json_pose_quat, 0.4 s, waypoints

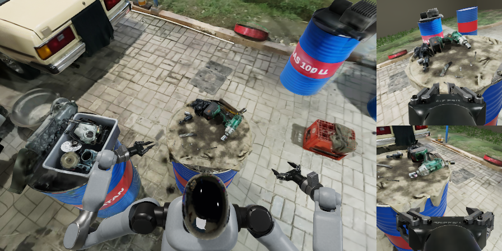R 304 -453 165, 74 31 -60, 40 -92 2, 102. L 432 278 149, 57 -68 -45, -81 -56 -18, 19. Camera -112 41 1252, 52 2 -85, 2 -100 -1
{"right": {"position": [0.304, -0.453, 0.165], "rotation": [0.084, -0.873, -0.188, -0.442], "gripper": 0.102}, "left": {"position": [0.432, 0.278, 0.149], "rotation": [0.172, 0.732, -0.437, 0.493], "gripper": 0.019}}

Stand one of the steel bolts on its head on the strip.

{"left": {"position": [0.441, 0.244, 0.128], "rotation": [0.189, 0.752, -0.581, 0.249], "gripper": 0.016}}
